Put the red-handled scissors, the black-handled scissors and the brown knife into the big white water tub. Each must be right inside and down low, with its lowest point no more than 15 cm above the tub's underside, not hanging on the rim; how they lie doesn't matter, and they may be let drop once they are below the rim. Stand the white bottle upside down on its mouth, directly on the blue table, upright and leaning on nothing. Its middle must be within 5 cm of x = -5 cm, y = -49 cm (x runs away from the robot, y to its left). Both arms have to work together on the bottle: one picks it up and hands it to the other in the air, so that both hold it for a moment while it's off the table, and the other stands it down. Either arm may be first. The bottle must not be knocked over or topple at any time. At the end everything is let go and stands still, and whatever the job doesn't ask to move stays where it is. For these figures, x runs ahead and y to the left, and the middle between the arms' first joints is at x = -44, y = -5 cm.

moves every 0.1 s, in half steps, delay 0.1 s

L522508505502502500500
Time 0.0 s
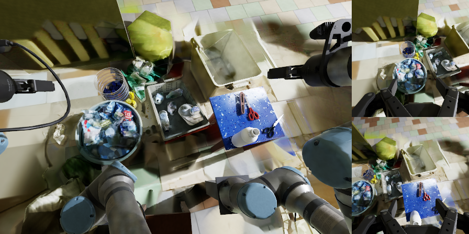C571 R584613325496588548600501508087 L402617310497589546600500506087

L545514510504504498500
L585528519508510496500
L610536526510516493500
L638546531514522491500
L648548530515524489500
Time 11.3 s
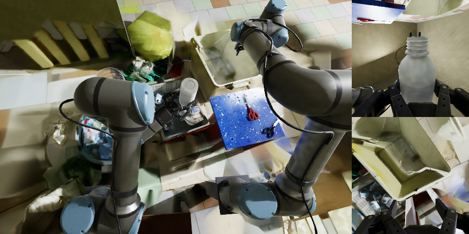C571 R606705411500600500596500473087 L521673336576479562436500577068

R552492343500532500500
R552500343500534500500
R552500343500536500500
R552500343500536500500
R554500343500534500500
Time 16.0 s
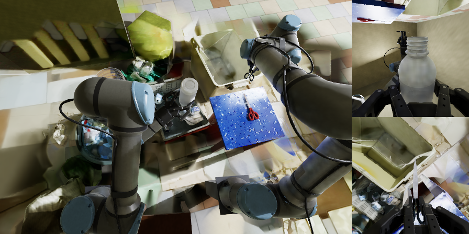C571 R612705394500600500590500457019 L521673336576479562436500577068

R450532647500482500490
R453560637500484500490
R457580629500486500490
R465614600500492500490
R472630582
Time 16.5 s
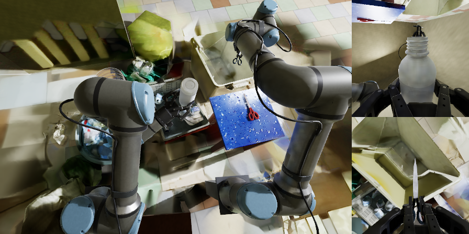C571 R601717426500600500595500469019 L521673336576479562436500577068

R485652549
R490656531
R497650510
R496636504
R500602500
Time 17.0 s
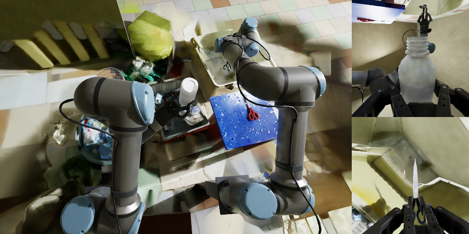C571 R598750435500600500595500470019 L521673336576479562436500577068

R500574498
R500534500
R500516500
hold
hold
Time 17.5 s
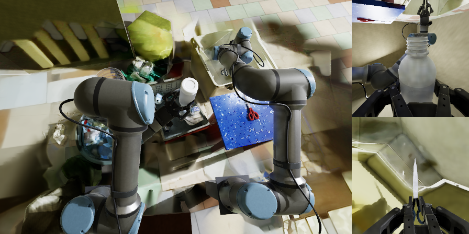C571 R598762435500600500595500470019 L521673336576479562436500577068

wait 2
R500500500500500500540
R500498500500500500540
R500474500500500500540
R500450500500500500540
R500402500500500500540
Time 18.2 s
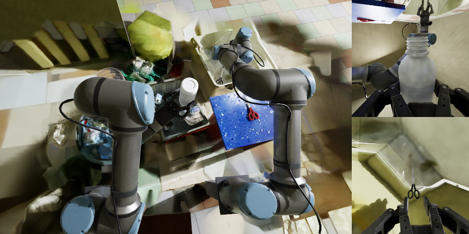C571 R598760435500600500595500470045 L521673336576479562436500577068

R500374500500500500537
R500346496500498500525
R501340490500498500514
R504340468500490500500
R507346448500484500500
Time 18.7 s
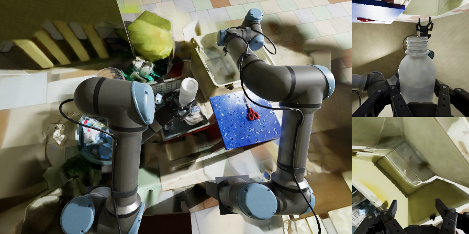C571 R598730434500600500596500471087 L521673336576479562436500577068

R511370407500476500500
R516388385500474500500
R520426357500470500500
R522450351500470500500
R523482338500468500500
